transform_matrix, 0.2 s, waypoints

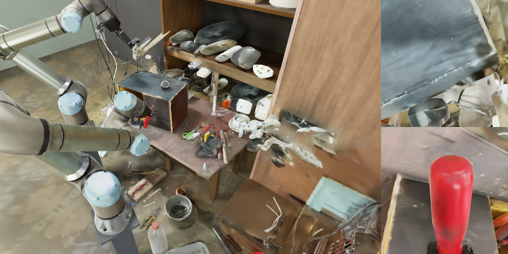R 318 23 212, 46 51 -73, -75 66 -2, 18. L 377 370 437, 49 1 -87, -3 100 -1, 88. Camera 3 -892 947, 40 64 -65, 86 -52 1
right matrix: -0.468 -0.754 0.460 0.318 -0.555 0.656 0.511 0.023 -0.688 -0.016 -0.726 0.212; gripper: 0.018
left matrix: -0.870 -0.034 0.492 0.377 -0.036 0.999 0.006 0.370 -0.492 -0.013 -0.871 0.437; gripper: 0.088

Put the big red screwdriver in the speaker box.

right matrix: -0.493 -0.739 0.460 0.312 -0.549 0.674 0.494 0.052 -0.675 -0.009 -0.738 0.197; gripper: 0.000
